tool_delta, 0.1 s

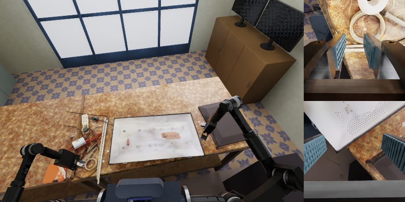R 337 975 479, -7 100 5, 48 -1 88, 79. L -525 1112 315, 34 94 1, -4 0 100, 28. Camera 1195, -2 78 63, 100 2 0

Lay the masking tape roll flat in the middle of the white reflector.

R500500500500500500501 L503496529501500500502
